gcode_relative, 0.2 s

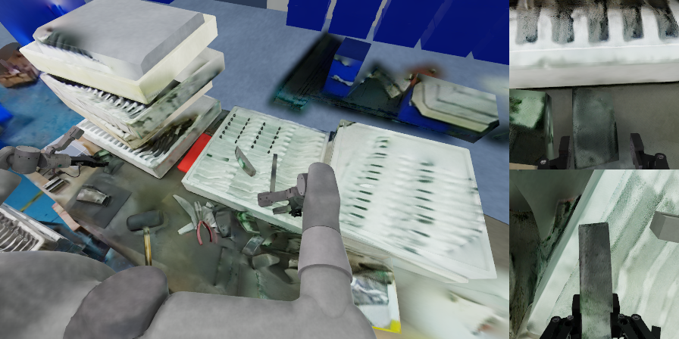R 326 -547 147, 11 10 -99, 98 14 12, 21. L 569 299 91, 54 -30 -79, -48 -88 1, 52. Camera 30 -406 888, 53 0 -85, 1 -100 1

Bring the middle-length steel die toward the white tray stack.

T1 G91 G1 X-0.2 Y0.9 Z6.3 A0.0 B0.0 C0.0 S0.0
T2 G91 G1 X0.2 Y0.2 Z-0.1 A0.0 B0.1 C0.0 S52.5
